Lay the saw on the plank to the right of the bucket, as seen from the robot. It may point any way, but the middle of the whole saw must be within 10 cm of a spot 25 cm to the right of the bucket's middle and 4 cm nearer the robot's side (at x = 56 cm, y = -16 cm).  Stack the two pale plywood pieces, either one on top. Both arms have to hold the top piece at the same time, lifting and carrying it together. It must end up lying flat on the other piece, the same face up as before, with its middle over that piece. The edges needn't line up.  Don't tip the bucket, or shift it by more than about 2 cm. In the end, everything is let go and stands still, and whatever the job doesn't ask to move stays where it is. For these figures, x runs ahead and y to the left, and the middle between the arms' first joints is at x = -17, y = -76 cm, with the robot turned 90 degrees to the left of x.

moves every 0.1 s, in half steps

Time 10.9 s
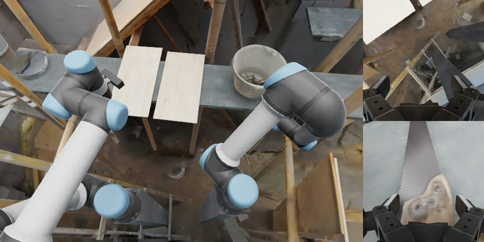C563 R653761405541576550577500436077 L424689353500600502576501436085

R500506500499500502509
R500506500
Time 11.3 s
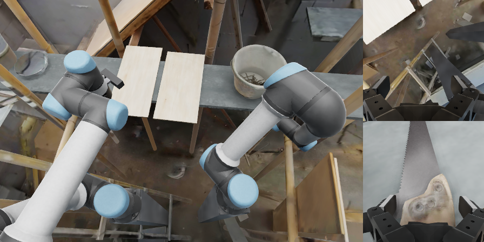C563 R653762405541577549577500436085 L424689353500600502576501436085

hold
hold
R502482497 L499502502496494499475
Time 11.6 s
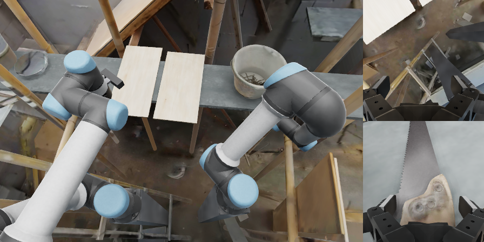C563 R653761405541577549577500436085 L424689353500600502576501436085

R502464494 L498504506492486501475
R504426488 L497506510483472499478
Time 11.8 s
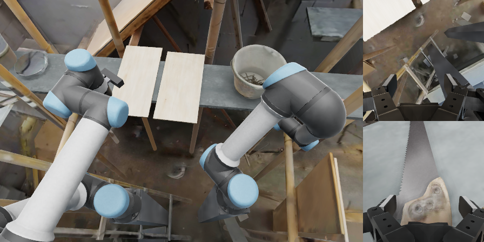C563 R654758404541577549577500436085 L423690353500600498580499440063

R504404482 L496506515478464498494
R494374472497500500500 L495506519471456498500
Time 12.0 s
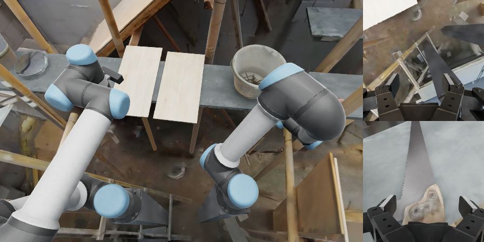C563 R654748403541577549577500436085 L423690354502600491586494450060

R481362462496500502500 L494508521470454499500
R442376444487500510500 L494508523470450499500
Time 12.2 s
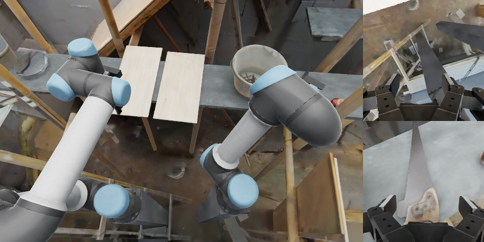C563 R652736400540578548577500436085 L423691356504598481593490464060

R409402431482500516500 L494508523470450499500
R377440424474498520500 L493508525468450498500
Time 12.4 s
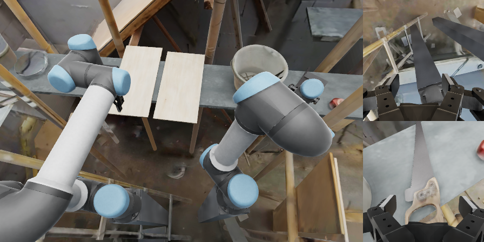C563 R643728393535583542577500436085 L422692358508596472597487480060

R368460422473498522500 L492510524467450500500
R361474421472498523500 L490512525469450501500
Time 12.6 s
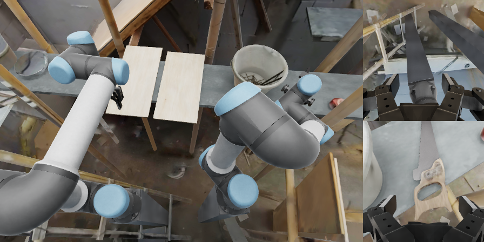C563 R631725387529589535577500437085 L421693360513593464599485497060

R359474420472498523500 L489512527468450503500
R352484443482500516475 L487514530468452503500
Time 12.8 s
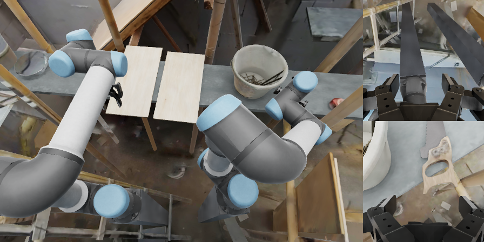C563 R622723381524593529578500437085 L421694361516590459599486510060

R349492463493502509475 L483516532466452504500
R362510504515504497476 L481518534466452504500
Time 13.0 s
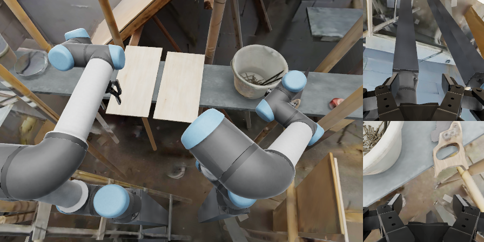C563 R605722378521594527577501436065 L419696365524584451595490529060

R381518529527504488491 L480518535465452506500
R391528542537504486500 L480518535463452504500
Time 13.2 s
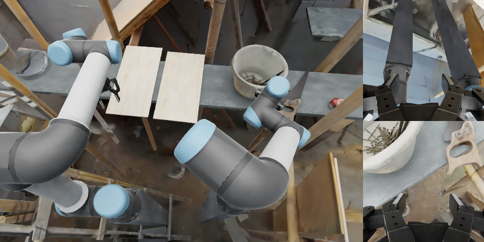C563 R595723381525590535576504436060 L417698368530578446590496544060

R390526536537504488500 L480518535463452504500
R376530519538504497500 L480520535463452504500
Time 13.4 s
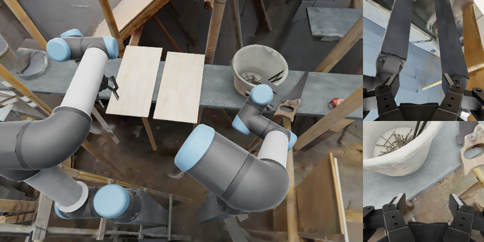C563 R585725385529584546576509435060 L415700370538572442582503557060

R361532508537504501500 L477520536465454506500
R356532496535502507500 L473524537462456506500
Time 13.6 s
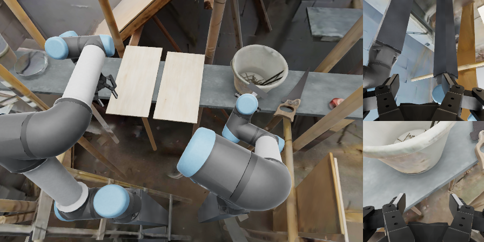C563 R573728385529578555575518436060 L413702373545566440573512567060

R361530496532500507500 L470526538462456506500
R369528492528500509500 L466530537459458506500
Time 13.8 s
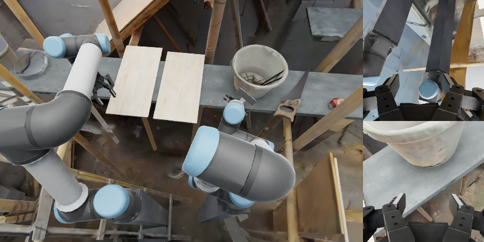C563 R560730385527573563574526439060 L411704377552560439563522574060

R372528491528500509500 L463532537459458506500
R373526490529500512500 L460536538458460505500
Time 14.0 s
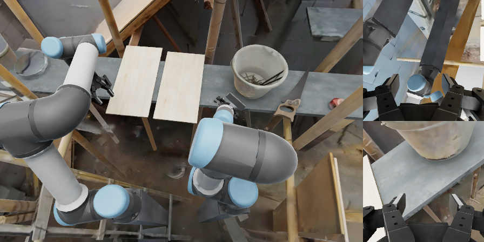C563 R549732385525567570574534441060 L407707380559552438553533578060

R369526492527498514500 L460536538458458505500
R359528491528496519500 L460536538458458505500
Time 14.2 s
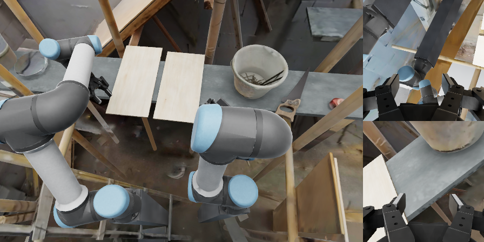C563 R537734385521562576572542445060 L404710383566545440542544579060

R351530490528496522500 L458536538458458505500
R345528490530496526500 L456542537456460504500
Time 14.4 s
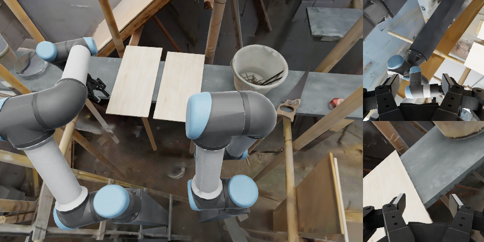C563 R523737384516556582569553451060 L400714386573538443531556577060

R344524492529496528500 L454546535456462504500
R344526492528494529500 L451556533455462503500
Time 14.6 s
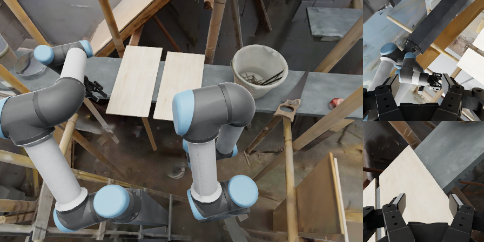C563 R509739383510549587565563457060 L396718389579532447521566572060

R344528492529492531500 L450562532455464503500
R345534490528490535500 L445574528452464500500
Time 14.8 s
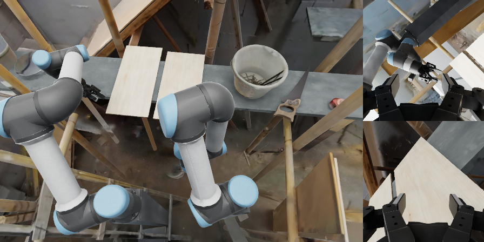C563 R499741383505544590561570462060 L393722391583526451515574566060

R346538489529490541500 L443578527450466499500
R356544486524488547500 L440586524450466499500
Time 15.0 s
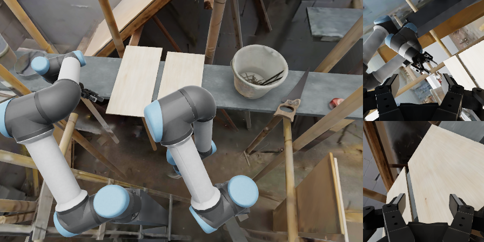C563 R481745381495533594550582474060 L387731394589517458507585551060

R364546485523486548500 L439586523451468497500
R378550483520484549500 L439590523451468497500
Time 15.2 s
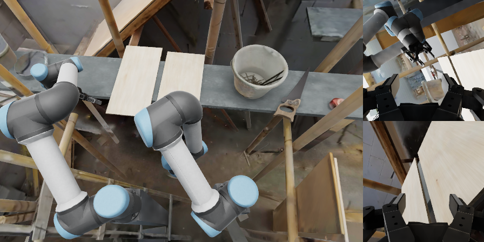C563 R469749380486525596537591482060 L382738396593511465504592538060

R381550483520484549500 L439588523451468497500
R387552488519486548500 L444588522453470499500
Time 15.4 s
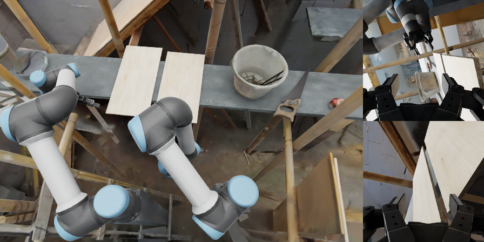C563 R459754379478516596524597489060 L376746398596505474501597524060

R387550492517486546500 L448586521454470497500
R397548511516490535500 L484580518466478498500
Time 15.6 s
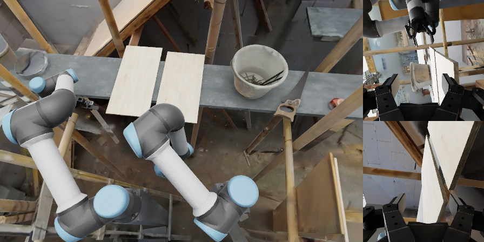C563 R449758378473508596510599495060 L372754400598501482501599510060

R407544524515494527500 L516574515476484499500
R433534534512500514500 L540556511490492500500
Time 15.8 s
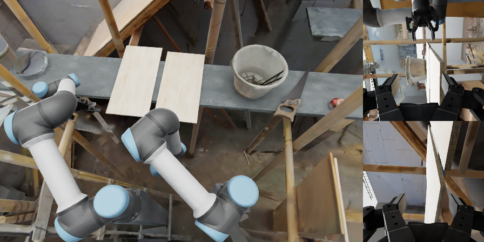C563 R441762381471501596503600500060 L374760401599500486500600504060

R451528527508500509500 L541542506493496499500
R476514517 L526522503
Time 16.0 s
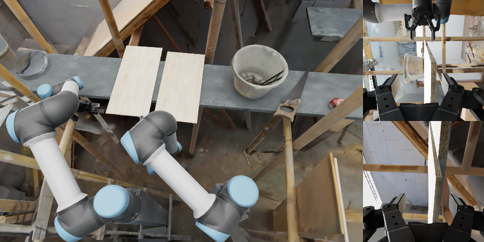C563 R437764383471498596500600502060 L378763401599500487501600502060

R491508505 L512508501
hold
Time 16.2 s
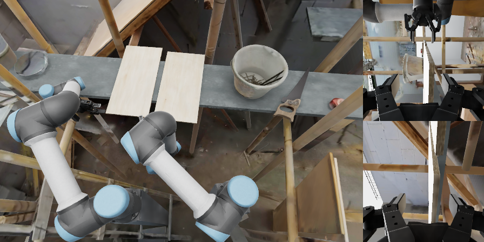C563 R436764384471498596500600502060 L379764401599500487501600502060

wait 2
R495508516 L518510499
R490514533 L535522497
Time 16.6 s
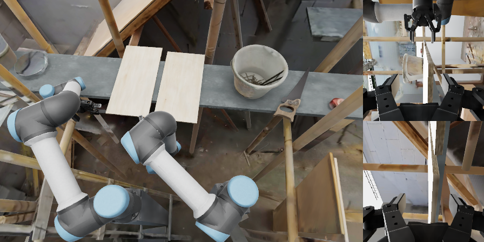C563 R436765385471498596500600502060 L380765401599500487501600502060

R485516552500500500467 L553524494502500501467
R484514556500502500467 L558518494502500501467
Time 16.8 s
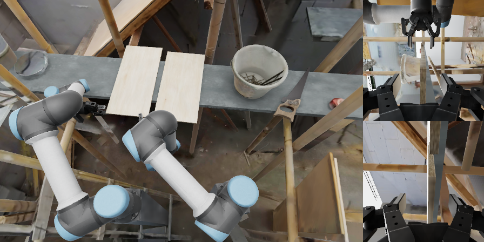C563 R434766390471498596500600502052 L385767400599500487500600502049

R486508550500502500468 L551506494502500501470
R489504537500500500483 L538502497500500500486
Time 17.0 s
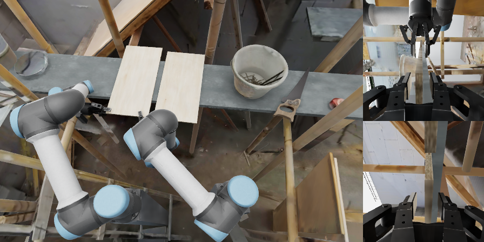C563 R433767394472498596500600502029 L389768400599500487500600502027

R495500519 L518496499
R498502509 L507496501
